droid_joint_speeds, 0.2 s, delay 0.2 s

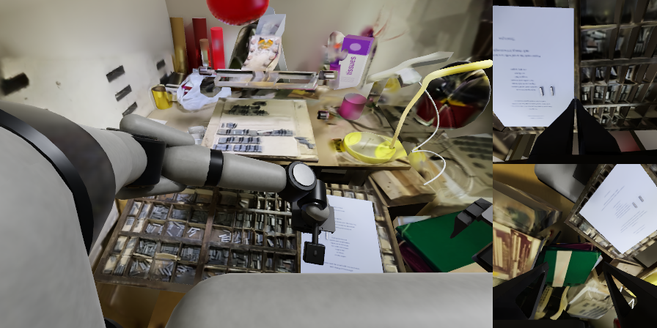R joints -74 119 -92 -129 -26 -24 -54, 220 -364 122, 0 -1 -100, 87 49 0, 89. L joints -55 12 -89 -96 -53 -11 -70, 357 -99 -39, 15 2 -99, 16 99 4, 3. Torso joints 520. Base. Camera 64 61 522, 69 0 -72, 0 -100 0

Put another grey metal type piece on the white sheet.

[0.00, 0.00, 0.00, 0.00, 0.00, 0.00, 0.00, 0.01, 0.37, -0.82, 0.02, 0.93, -0.15, -0.16, -0.02, 1.00, 0.000, 0.000, 0.000, 0.00]
